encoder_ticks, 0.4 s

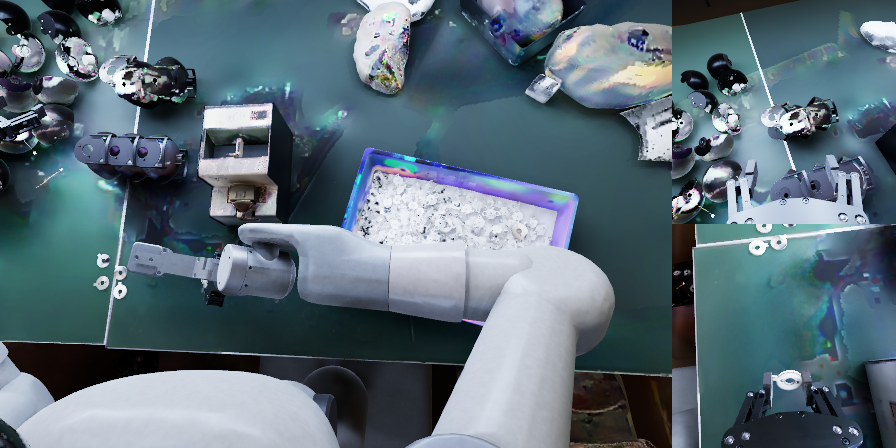R joints 45 21 -88 -109 49 52 -3, 226 154 80, 4 60 -80, 100 -8 -1, 30. L joints -4 29 -32 -109 12 59 -65, 470 415 268, 79 -20 -57, -26 -97 -1, 71. Camera 147 -193 845, 22 16 -96, 3 -99 -16
2559,2284,1051,804,2605,2645,2011,30,2003,2382,1686,808,2186,2714,1304,71

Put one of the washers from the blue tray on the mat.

2513,2074,1002,1025,2544,2527,2007,19,2003,2382,1686,808,2185,2714,1304,71
